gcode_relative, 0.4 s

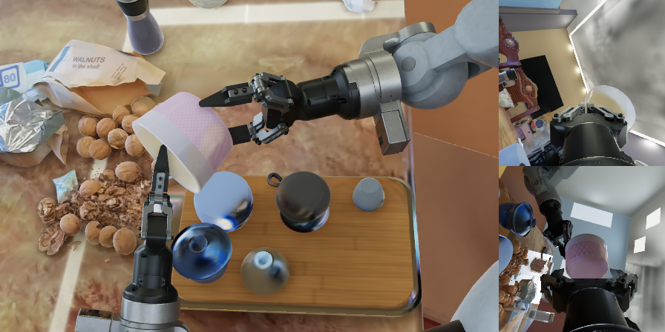R 432 220 275, 2 100 7, -25 -6 97, 102. L 442 278 233, 76 -36 54, -61 -10 78, 6. Camera -42 226 853, 56 -6 -82, -27 -96 -11

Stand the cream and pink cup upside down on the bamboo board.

T1 G91 G1 X-0.4 Y4.1 Z-0.5 A-0.1 B-0.1 C0.2 S101.7
T2 G91 G1 X0.0 Y0.0 Z0.0 A0.0 B0.0 C0.0 S0.0
